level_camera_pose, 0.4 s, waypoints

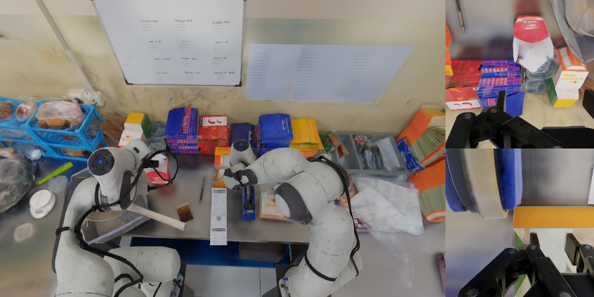R 71 1183 618, 1 100 5, -100 0 6, 34. L -321 833 505, -1 86 51, -100 -3 3, 88. Camera 1230, 0 82 57, 100 1 0
R518796404501600505400500506034 L420708376499586551400497503088

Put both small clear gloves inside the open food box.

R517800405501600505400500506000
